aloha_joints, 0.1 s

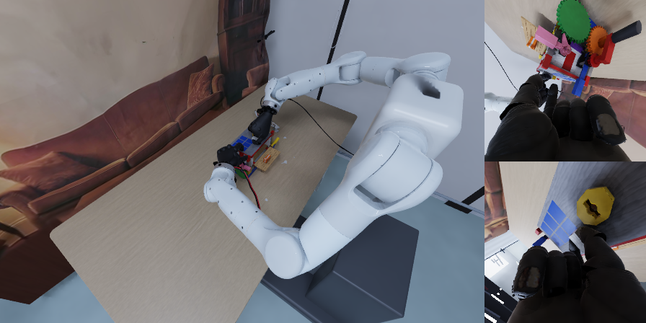R joints -21 -53 0 -75 -99 -40 -40, 471 -44 140, 1 0 -100, 1 -100 0, 14, tips 13 -136 185, 8 -160 187, -6 -136 119, 4 -135 105, 26 -135 103. L joints 72 -55 -61 -77 34 -45 -4, 449 76 165, -38 -84 -37, 86 -47 19, 28, tips 15 134 191, 18 173 189, -2 143 106, 14 142 90, 40 133 86. Camera 75 610 843, 39 -54 -75, -81 -59 0
[1.253, -0.952, -1.056, -1.342, 0.588, -0.785, -0.071, 0.29, 0.015, 0.134, 0.191, 0.018, 0.173, 0.189, -0.002, 0.143, 0.106, 0.014, 0.142, 0.090, 0.040, 0.133, 0.086, -0.368, -0.928, 0.001, -1.316, -1.726, -0.690, -0.707, 0.16, 0.013, -0.136, 0.185, 0.008, -0.160, 0.187, -0.006, -0.136, 0.119, 0.004, -0.135, 0.105, 0.026, -0.135, 0.103]

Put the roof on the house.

[1.253, -0.952, -1.056, -1.342, 0.588, -0.785, -0.071, 0.31, 0.016, 0.134, 0.191, 0.019, 0.172, 0.188, -0.002, 0.143, 0.106, 0.014, 0.142, 0.090, 0.039, 0.133, 0.086, -0.370, -0.926, 0.000, -1.319, -1.726, -0.688, -0.705, 0.29, 0.010, -0.133, 0.188, 0.007, -0.163, 0.190, -0.006, -0.136, 0.119, 0.004, -0.135, 0.105, 0.026, -0.135, 0.103]
